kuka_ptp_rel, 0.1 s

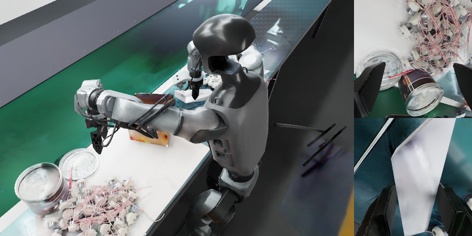R joints -99 -64 100 -2 93 61 5, 244 -191 58, 1 -2 -100, 70 -72 2, 41. L joints -126 62 -137 36 -28 -46 -90, 272 271 176, -27 28 -92, -61 69 39, 81. Camera -207 530 833, 40 -54 -74, -80 -60 0

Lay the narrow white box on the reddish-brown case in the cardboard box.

R: PTP_REL {A1 -1.09, A2 -0.46, A3 -0.31, A4 -0.35, A5 0.45, A6 1.13, A7 0.27}
R: GRIP(0.0)
L: GRIP(81.4)
